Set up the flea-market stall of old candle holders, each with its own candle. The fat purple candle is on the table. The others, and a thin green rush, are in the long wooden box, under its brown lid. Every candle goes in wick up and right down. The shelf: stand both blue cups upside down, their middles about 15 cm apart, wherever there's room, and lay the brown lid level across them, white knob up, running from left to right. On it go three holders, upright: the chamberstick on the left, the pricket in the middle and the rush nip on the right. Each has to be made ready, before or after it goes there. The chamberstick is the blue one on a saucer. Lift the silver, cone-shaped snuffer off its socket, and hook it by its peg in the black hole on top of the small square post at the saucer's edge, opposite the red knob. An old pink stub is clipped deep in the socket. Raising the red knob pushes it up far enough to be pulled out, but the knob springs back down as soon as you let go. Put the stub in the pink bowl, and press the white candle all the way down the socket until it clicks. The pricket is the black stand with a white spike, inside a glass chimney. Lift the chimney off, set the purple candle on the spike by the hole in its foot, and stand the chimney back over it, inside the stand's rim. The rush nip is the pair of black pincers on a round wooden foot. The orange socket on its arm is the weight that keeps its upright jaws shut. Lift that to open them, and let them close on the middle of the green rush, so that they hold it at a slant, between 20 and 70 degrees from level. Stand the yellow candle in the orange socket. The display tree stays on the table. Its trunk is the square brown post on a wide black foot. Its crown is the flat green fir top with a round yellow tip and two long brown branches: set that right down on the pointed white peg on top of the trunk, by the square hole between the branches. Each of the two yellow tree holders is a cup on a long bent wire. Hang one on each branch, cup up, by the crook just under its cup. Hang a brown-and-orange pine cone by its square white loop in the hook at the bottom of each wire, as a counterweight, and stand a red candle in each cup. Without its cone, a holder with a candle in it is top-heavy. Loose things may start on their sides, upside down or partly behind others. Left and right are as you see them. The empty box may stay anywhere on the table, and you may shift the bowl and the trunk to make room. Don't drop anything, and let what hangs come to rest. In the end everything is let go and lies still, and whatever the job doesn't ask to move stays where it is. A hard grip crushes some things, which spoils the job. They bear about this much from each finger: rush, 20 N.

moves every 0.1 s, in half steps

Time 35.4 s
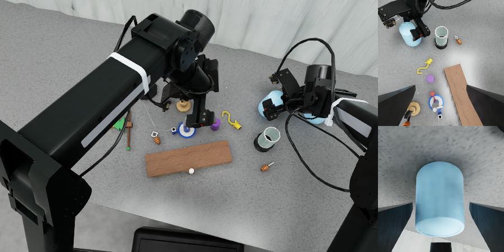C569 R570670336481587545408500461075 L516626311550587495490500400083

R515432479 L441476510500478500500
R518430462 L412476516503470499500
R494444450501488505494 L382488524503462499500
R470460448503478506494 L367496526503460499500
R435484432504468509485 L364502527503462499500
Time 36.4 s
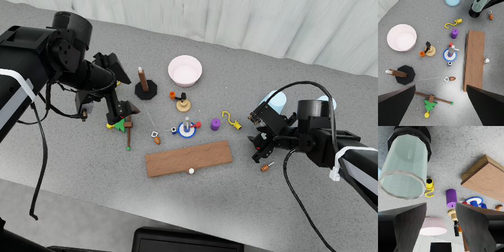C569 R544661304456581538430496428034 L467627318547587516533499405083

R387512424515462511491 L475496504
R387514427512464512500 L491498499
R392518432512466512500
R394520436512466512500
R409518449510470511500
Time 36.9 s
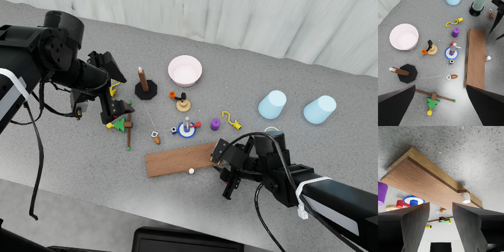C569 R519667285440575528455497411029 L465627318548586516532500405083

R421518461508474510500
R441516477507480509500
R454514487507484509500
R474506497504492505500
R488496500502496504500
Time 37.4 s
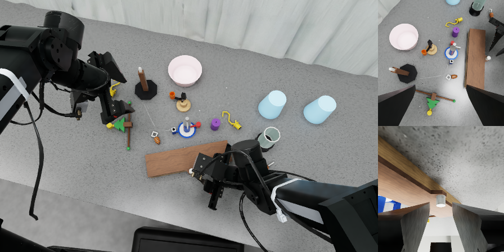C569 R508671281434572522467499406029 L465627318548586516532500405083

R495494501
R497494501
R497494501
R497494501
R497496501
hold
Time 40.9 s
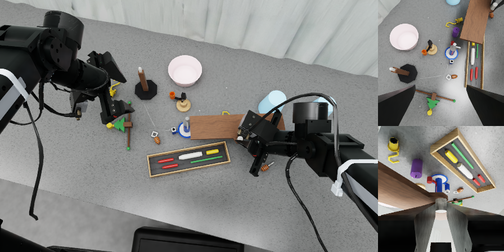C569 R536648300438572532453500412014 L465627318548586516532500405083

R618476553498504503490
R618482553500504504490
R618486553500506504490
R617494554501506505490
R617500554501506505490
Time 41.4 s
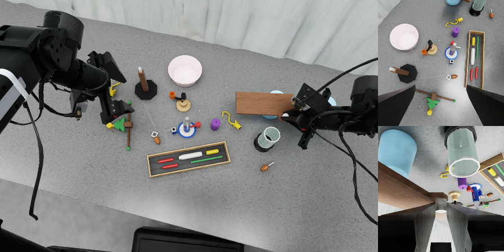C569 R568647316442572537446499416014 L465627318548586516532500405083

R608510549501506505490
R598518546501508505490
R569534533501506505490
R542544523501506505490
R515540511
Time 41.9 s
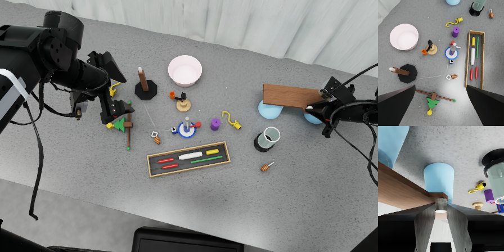C569 R587656324444573540440498420014 L465627318548586516532500405083

R502528508
R499516506
R496514502
R496512500
R496508500
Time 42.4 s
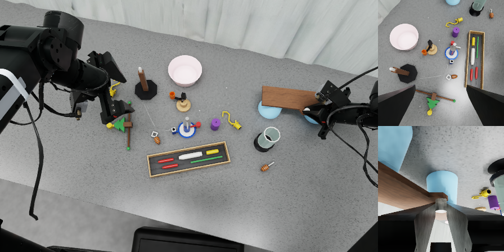C569 R587661325444572542440499420014 L465627318548586516532500405083

R497508501
R498508499
R499506497
R499506495
R499506495
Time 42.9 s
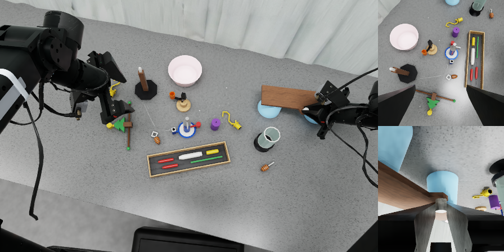C569 R587661326443571543440500420014 L465627318548586516532500405083

R499506495
R499504495
R499504495
R500504496
R499504497
R499504497
R499504497
R499504497
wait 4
R501502498498500499514
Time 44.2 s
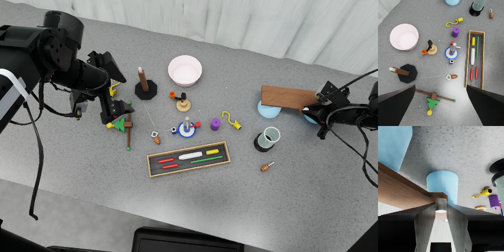C569 R587661325443570543440500420015 L465627318548586516532500405083

R501502498498500499514 L500498500
R498500499498500499511
R505500503
R512492500 L503496502507514500500
R515484497504500498500 L509492505517530498500
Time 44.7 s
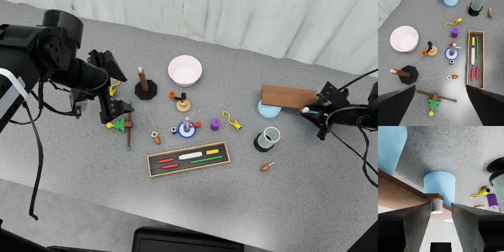C569 R587661325442570542440498420026 L466626318549586517527503404083

R522474490 L528494519533554496500
R528464484 L545500531543572493500
R521458487 L574512541558588492493
R513458494506498501500 L596518547569600489493
R504468500507498504500 L613528545577604487500
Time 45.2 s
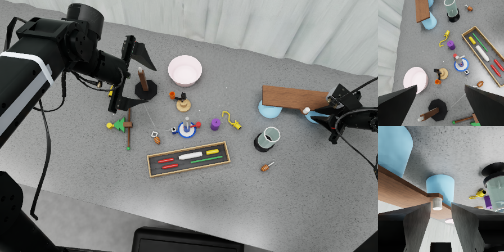C569 R592658321444572541439498421027 L480628326564576513469541414077

R500474504507498504500 L617534538581602485500
R498478508507498504500 L621538527586598483488
R495478509507498504500 L625540520588596480488
R495480509507498504500 L628544508593592476494
R496482507507498504500 L625548497595590472500
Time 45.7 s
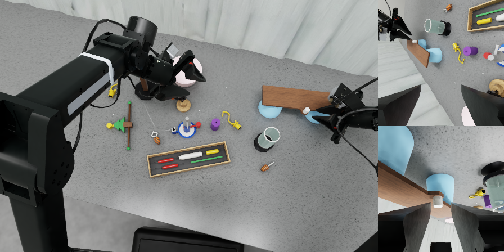C569 R593657321444572541440498420027 L509639330581559501441581496065

R496484507507500504500 L624550482597586469500
R497488505 L621552471598584467500
R498492503 L617554459599582461500
L611556449600580456500
L598554444597572453500
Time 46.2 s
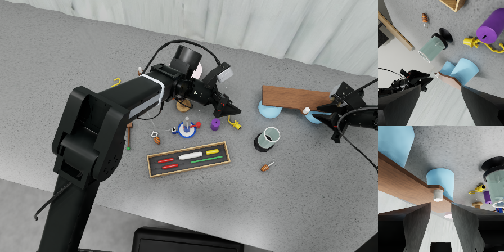C569 R592655321443570542440499420027 L536653321589541481488561578065

L591550440596566452500
L572538447583556453500
L558532453569548457500
L537520468550536467500
L524516479538526474500
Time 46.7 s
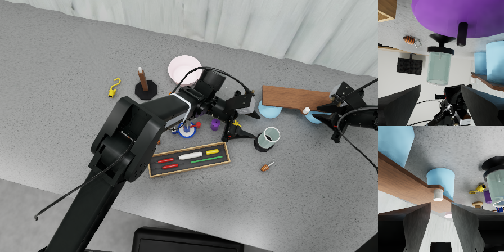C569 R592655321443570542440499420027 L551660311590528466533508594065

L512508488521514484500
L503508490507506492500
L502506492
L501506494
L501504494
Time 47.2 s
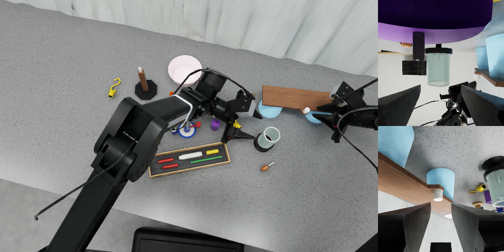C569 R592655321443570542440499420027 L552660311590527465536500593065

L501506494
L501506494
L500504496
hold
hold
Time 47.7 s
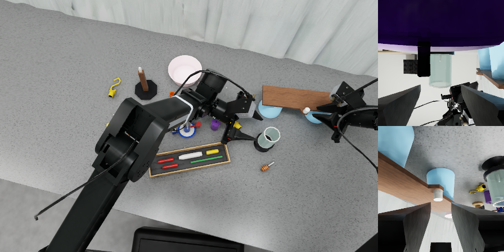C569 R592655321443570542440499420027 L552661310589526464537501593065

hold
L525508489
L550514478
L554516476
L541512485
L522508499
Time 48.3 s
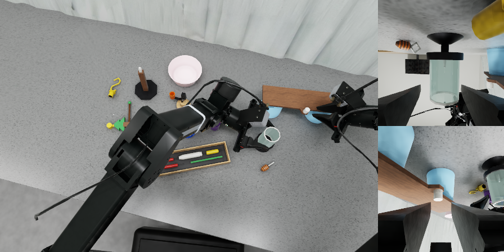C569 R592655321443570542440499420027 L562663305589525462539501592065

L513506505
L507504504502498501462
L502502504502498501462
L501502503502498501476
L501502503502498501481
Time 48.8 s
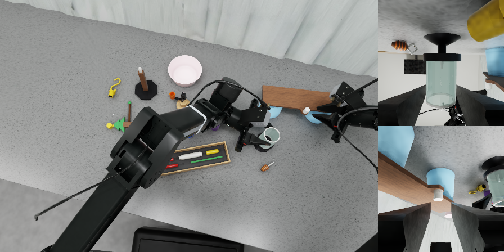C569 R592655321443570542440499420027 L563664305589525463539501592047

L500488504502498501481
L500472504501498503481
L496454502
L494436499
R488490497 L475438488505502499490
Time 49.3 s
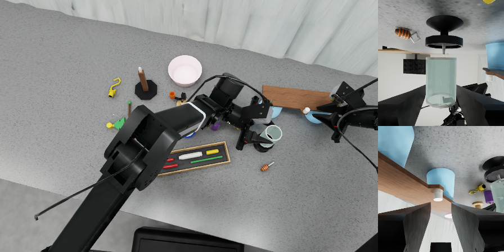C569 R592655321443570543439499420027 L561657304589527463538503592047

R474480497 L455450478506502501490
R442484501499492495500 L427458462
R419496504498486492500 L409460454504502500490
R395512501493472484510 L397458447505502499490
R386518501491462476510 L393460442506502497490
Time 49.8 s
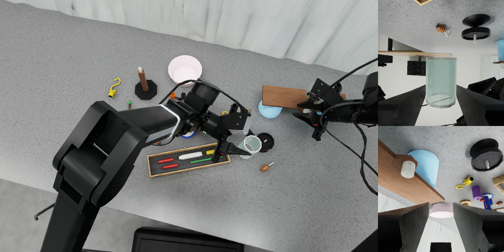C569 R574653321442574534450500413033 L541649293588531463538504592047

R380524499490450469511 L390466438505502496490
R380528499491446467507 L390468438503502495490
R382536496492442465500 L395472441502502492490
R384542492492440465500 L401472444502502492490
R393542493494438466500 L417476452502502492490
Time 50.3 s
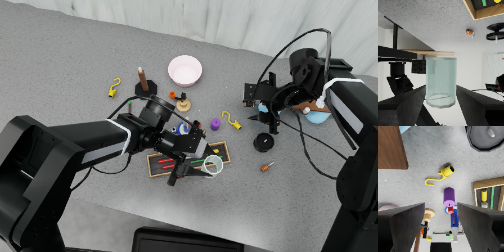C569 R543659323453588505495504400042 L515645279588529463537503593047

R403544492496440467500 L430478457502502492490
R424542491497446470500 L449482465502502492490
R439540490498450471500 L460484474502500492490
R464536490500460477500 L479486485501502494490
R477534491499468481500 L494486494
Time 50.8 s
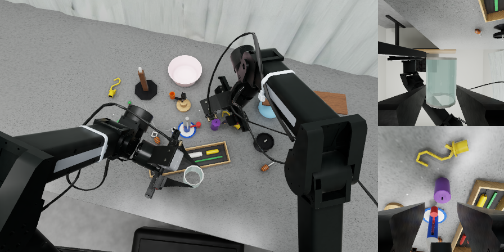C569 R525667322472596491534501406042 L506643273589528463538501593047

R496522495498482487500 L499486497
R503512495497492494500 L499490497
R507506495 L499490497
R506506497 L501490498
R505506496 L501492498
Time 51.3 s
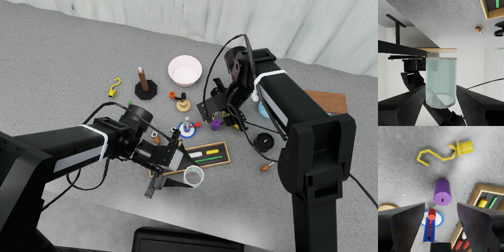C569 R525669322475596489539500408042 L506642273589527463538501592047

R505506496 L500494500
R505504496 L500496500
R504502498
hold
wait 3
R494520499
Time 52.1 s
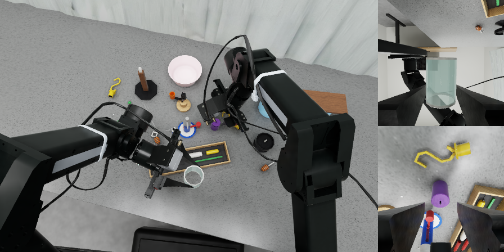C569 R525669322476596488539498408042 L506642273589526463539500592047

R488540497
R486544496
R485538498
R489524503
R492518502
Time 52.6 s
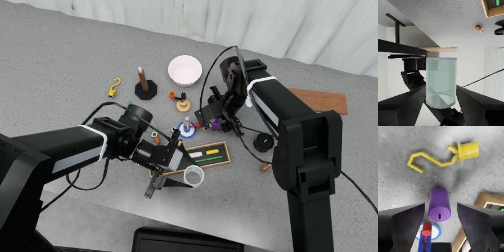C569 R524678321476596487540498408042 L506642273589526463538500592047

R493508500503500499467
R495504501503500499467
R495500501502500501480
R495498501502500501482
R495486501502500501482
R495474501502500501482
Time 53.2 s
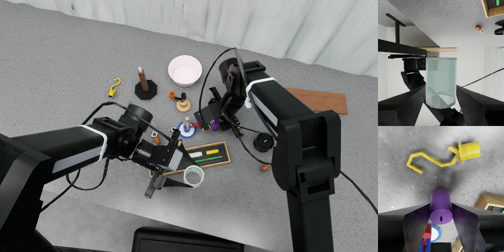C569 R523678320477597488540498408028 L506642273589526463538500592047

R501446498500496500490
R508426498500492500490
R542426483500480500490
R576436468500470500490
R611452456498460499490
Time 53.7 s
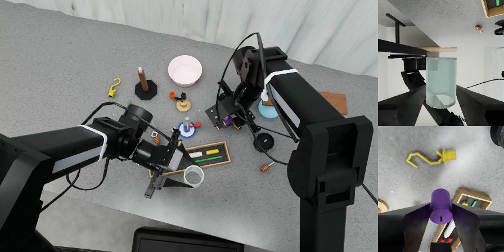C569 R533664317478596485552498415028 L506642273589526463538500592047

R624462450500454500490
R617478450500454500490
R607488456500456500490
R580506466500462500490
R561516471499466502490
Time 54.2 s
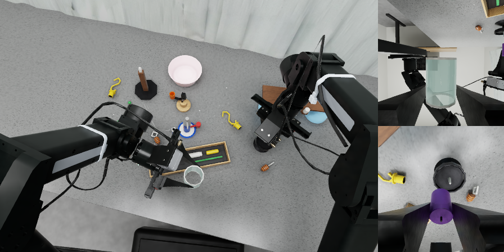C569 R558661307483596478575498434028 L506642273589526463538500592047

R531524486502478501490
R512526495502488501490
R502516501502494501490
R500506500
hold
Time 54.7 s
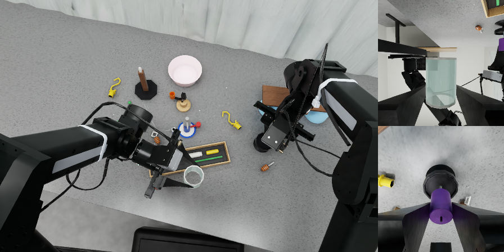C569 R560665306484596478580499440028 L506642273589526463538500592047

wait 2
R501500498
R502502501503500499490
R502508501
R502512501
R502514501
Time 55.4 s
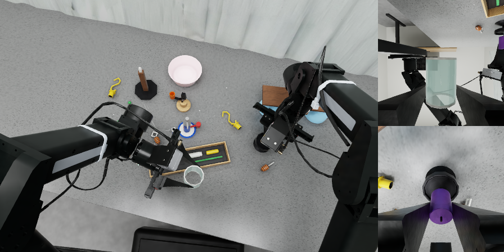C569 R560667306484596479580500440028 L506642273589526463538500592047

R502516501
R502514501
R502514501
R502514501
R503512499
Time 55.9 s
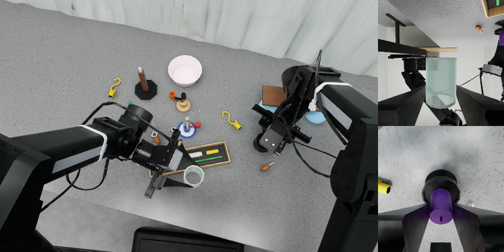C569 R560670306484597479580500440028 L506642273589526463538500592047

R503506499
hold
hold
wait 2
R503502499498500499514
R500502500498500499514
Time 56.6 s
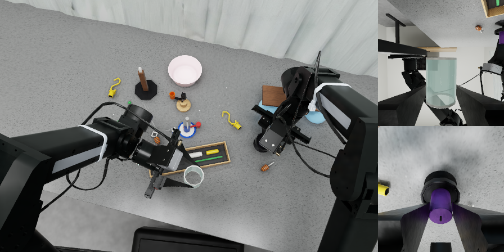C569 R561671306485597479580500440035 L506642273589526463538500592047

R500500500500500500510
R501496498
R502482501 L500488500
R501468505 L500478500
R507442511 L510474506
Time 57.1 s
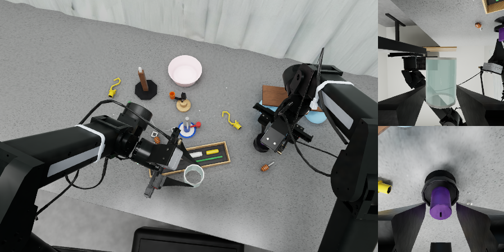C569 R561668307485597479580500440040 L506639273589526463538500592047

R511426513 L521476512
R520422489499506502500 L546482525
R527426462497512501500 L563488535
R537436436497518501500 L588498552502502504490
R541446422497520501500 L603510562502500508490
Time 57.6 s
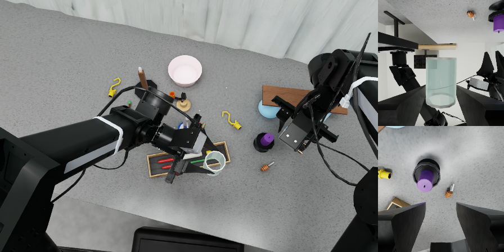C569 R568651301483597480575500434040 L520635281588526461540500592047

R537460424499518502500 L613518568502500508490
R531470435499514502500 L615522569500498507490
R521480452502508501500 L615528569501496505490
R516484465 L616534568500496504490
R507492483 L606538564499494502490
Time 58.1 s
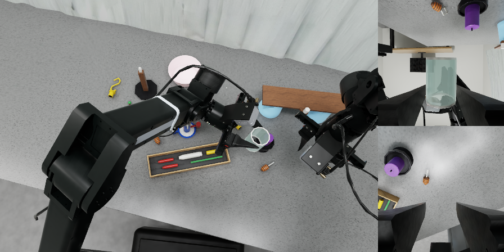C569 R575645287482596481569499428040 L548639297588528461541500591047

R502496497 L596542558499494502490
L574544548498494499490
L559548537
L534546522498496499490
L515542511
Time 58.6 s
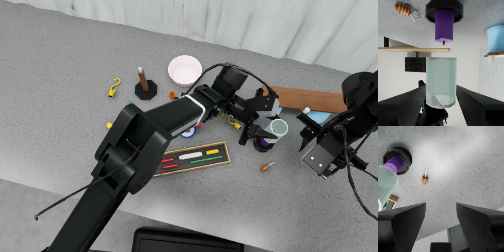C569 R575645287482597482569499428040 L562648305589526462539502592047

L508526507
L504516505
L504510505
L504510505
L504510505
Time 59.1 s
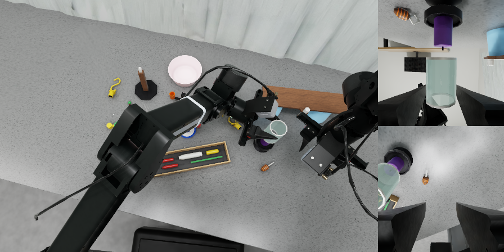C569 R575644287482597482569500428040 L562650305589526462539502592047

L504510505
L502510504
L501506503
hold
hold
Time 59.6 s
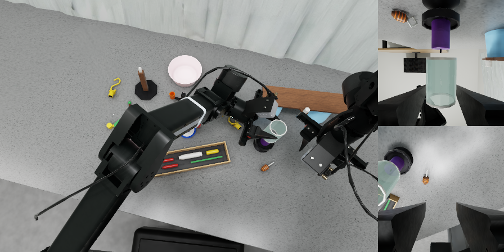C569 R575644287481597482569500428040 L562651306589526463538501592047

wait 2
L499500497
L498498496496500502490
L498508499
L500516500
L500530500
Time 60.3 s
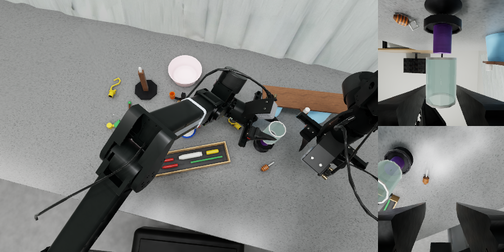C569 R575644287481597482569500428040 L562653305589527463538503592047

L499536502
L499524502
L499518502
L501516503
L499518502
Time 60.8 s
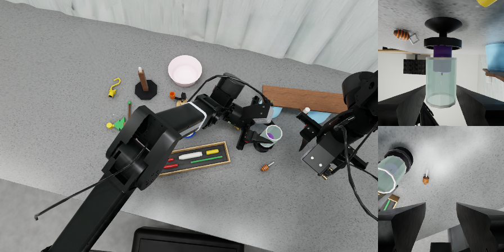C569 R575644287481597482569500428040 L562660305589527463538503592047

L499516502
L499510502
L499510502
L499512502
L499512502
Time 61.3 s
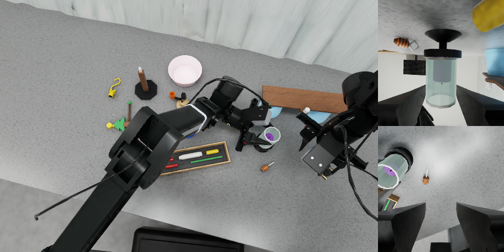C569 R575644287481597482569500428040 L562663305589527463538503592047

L499508502
L499504502
hold
hold
hold
hold
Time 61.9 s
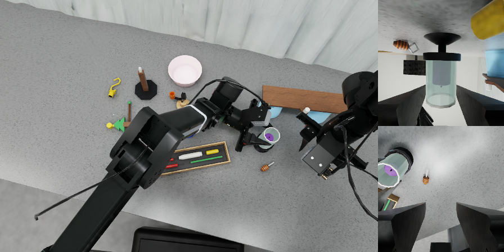C569 R575644287481597482569500428040 L562664305589527463538503592047

L497500501500500500514
L498500499500500500513
L498500499500500500509
L500498500
R500498504502518504500 L487494506
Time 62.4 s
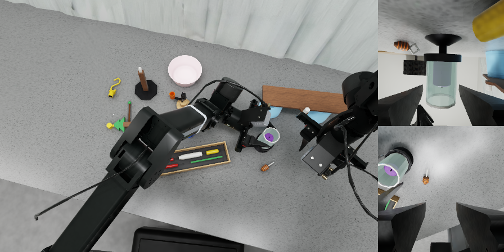C569 R575644287481597482569500427040 L562664305589527462538503592058

R500494512507534509500 L475490511
R500518528510562518517 L446482524
R498544538511582525517 L427470534
R495568548510602538526 L415450531501496498500
R493580556509612547517 L415436522500492500500
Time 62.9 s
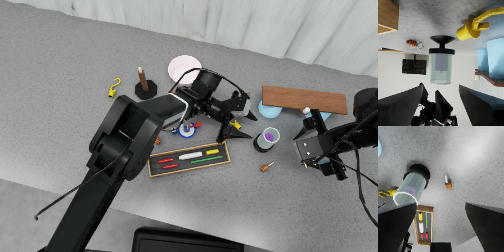C569 R574654292459591506517514402068 L547659311590527465535504594058

R491574551504610556509 L431428511503492499500
R488562544503604562500 L442430503503492499500
R485542533501584558500 L459448499
R486528529500564551500 L469460498
R488516525500540535500 L483478497
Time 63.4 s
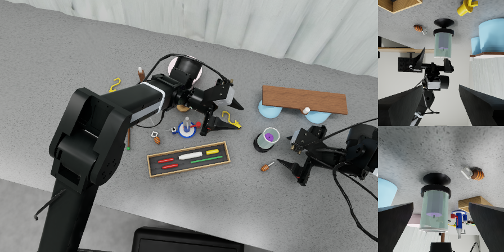C569 R569668297440570539448503415073 L536646313591527470531503595058

R490512522500526523500 L493488496
R495504516502514513500 L499494497
R498498511503506506500 L499494497
R500498507 L499492497
R500498504 L499492497
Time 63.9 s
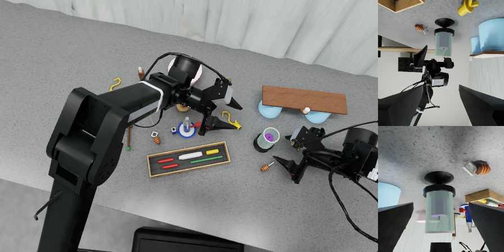C569 R568669299438565544441499419073 L535646313591527470531503595058

L501494498
hold
hold
hold
hold
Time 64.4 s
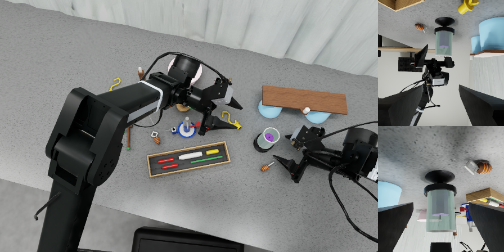C569 R568669299438564545440499420073 L535645312591527469531503595058

hold
R484518511
R468534523
R466536526
R476530525
R482526522
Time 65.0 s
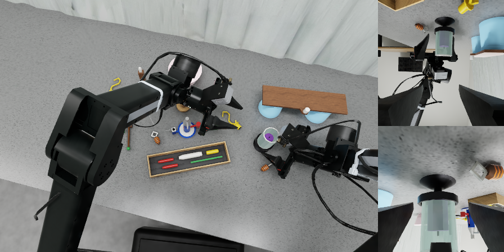C569 R561675303437564545441498419073 L535645312591527469531503595058

R483524520
R488518516
R495512513
R501506510500502496463
R503504506500502496463
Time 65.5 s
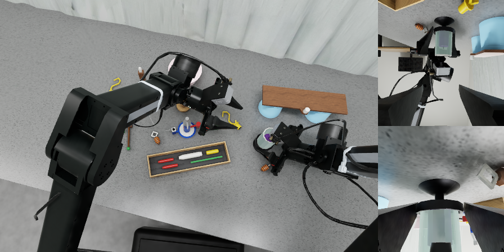C569 R559678306438564545440498420058 L535645312591527469531503595058

R502502504499502497476
R502502504501500498481
R503490502501500498480
R503476502501500498480
R502446504499502497490
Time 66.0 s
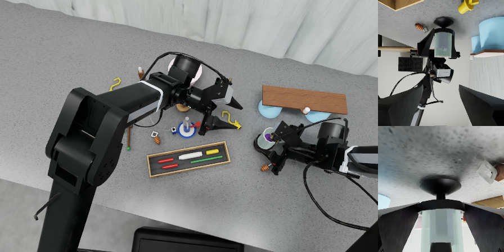C569 R559676306439565545440498420056 L535645312591527469531503595058

R501420505501504498490
R516398523498522496490
R531390539492536493490
R556398567494556494490
R572414586496568495490
